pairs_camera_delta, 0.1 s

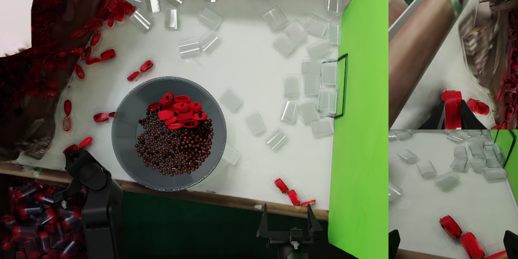R 222 190 1211, 1 -90 43, 100 0 -2, 100. L -310 64 1274, -63 -45 63, -35 -57 -75, 14. Camera 1298, 0 -6 -100

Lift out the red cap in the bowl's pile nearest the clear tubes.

R: position x=-1 y=-1 z=-2 rotation rx=+0.0 ry=+0.0 rz=+0.1 grip=-1 | L: position x=+5 y=+0 z=+6 rotation rx=+0.1 ry=+0.3 rz=+0.9 grip=-7
